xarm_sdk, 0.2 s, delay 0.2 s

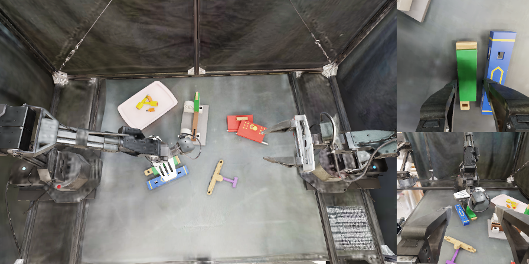R 9 -173 280, 2 100 -7, 100 -2 2, 62. L 17 133 35, 2 -3 -100, -90 -43 0, 39. Camera -171 24 869, 35 -2 -94, -4 -100 1
right.set_servo_cartesian([8.5, -173.0, 279.8, 164.4, -86.0, 104.6])
right.set_gripper_position(850)
left.set_servo_cartesian([16.8, 132.8, 34.9, -179.9, -2.0, -64.6])
left.set_gripper_position(529)

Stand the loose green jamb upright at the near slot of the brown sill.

right.set_servo_cartesian([8.5, -173.0, 279.9, 164.4, -86.0, 104.7])
left.set_servo_cartesian([16.9, 139.9, 19.5, -179.1, -0.8, -65.0])
left.set_gripper_position(513)
